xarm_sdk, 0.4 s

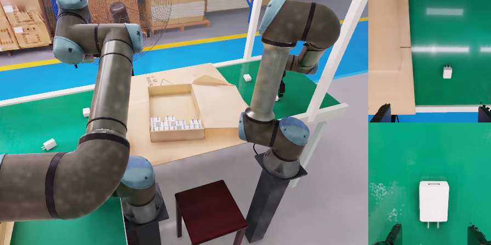R 410 -559 53, -7 -25 -97, 95 -31 1, 70. L 373 377 417, 47 2 -88, -1 100 2, 88. Camera -547 330 906, 70 -24 -67, -32 -95 1
right.set_servo_cartesian([409.8, -559.0, 53.3, 179.6, 14.9, 71.9])
right.set_gripper_position(678)
left.set_servo_cartesian([372.5, 376.6, 416.6, 178.7, 28.3, -179.9])
left.set_gripper_position(850)

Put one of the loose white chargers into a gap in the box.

right.set_servo_cartesian([409.9, -559.4, 30.1, 179.6, 14.9, 71.9])
right.set_gripper_position(564)
